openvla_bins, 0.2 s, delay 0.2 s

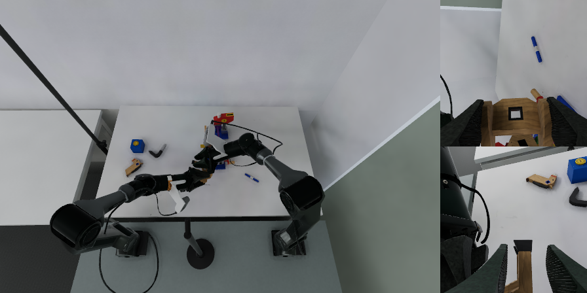R -86 58 870, -86 30 42, 7 -74 67, 36. L -64 123 871, 87 -5 48, -36 60 72, 55. Camera 980, 1 -50 -87

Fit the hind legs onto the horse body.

128 128 128 128 128 127 0 128 128 128 128 128 128 39
